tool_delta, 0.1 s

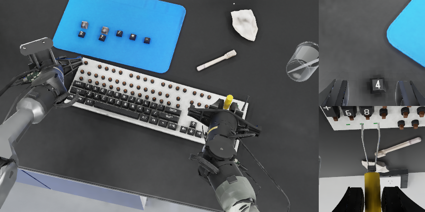R 158 866 338, 24 61 76, -95 0 30, 13. L -289 944 490, -25 71 66, 94 1 35, 38. Camera 990, 0 93 36, 100 0 0

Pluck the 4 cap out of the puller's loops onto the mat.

R500500500500500500487 L502505499514502487501
